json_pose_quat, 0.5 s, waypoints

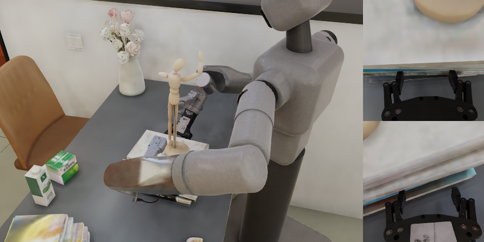R 304 202 73, -1 77 -64, 100 1 0, 70. L 212 384 81, 21 -64 -74, -95 -31 -1, 70. Camera -317 921 892, 50 -62 -60, -78 -63 0
{"right": {"position": [0.304, 0.202, 0.073], "rotation": [0.301, -0.640, -0.642, -0.296], "gripper": 0.070}, "left": {"position": [0.212, 0.384, 0.081], "rotation": [0.210, 0.753, -0.550, 0.294], "gripper": 0.070}}

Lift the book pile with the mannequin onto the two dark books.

{"right": {"position": [0.291, 0.216, 0.083], "rotation": [0.322, -0.619, -0.649, -0.302]}, "left": {"position": [0.215, 0.368, 0.080], "rotation": [0.222, 0.737, -0.560, 0.305]}}
